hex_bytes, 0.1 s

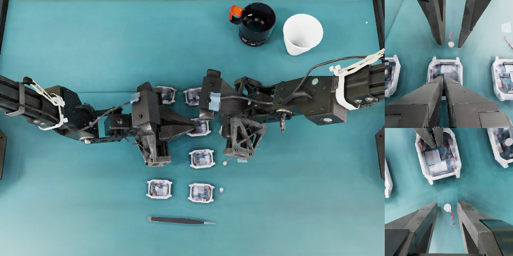R 60 768 231, -42 90 7, 17 0 99, 15. L -10 762 230, 89 43 13, 14 1 -99, 0. Camera 783, -1 96 28, 100 1 0

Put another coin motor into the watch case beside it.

7FD7F7801800800800FFF7FE8077FB800800800FFF
